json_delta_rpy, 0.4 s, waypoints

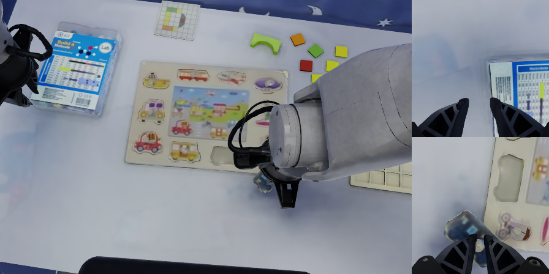R 278 -111 75, 7 7 -100, 99 12 8, 10. L 379 333 104, 0 0 -100, 98 -18 0, 24. Camera 81 -4 794, 33 2 -94, 7 -100 0

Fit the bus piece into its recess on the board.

{"right": {"position": {"x": 42.1, "y": 55.5, "z": -15.9}, "rotation": {"roll": 5.4, "pitch": -2.3, "yaw": -21.6}, "grip": 0.00}, "left": {"position": {"x": -0.1, "y": 0.2, "z": 0.0}}}
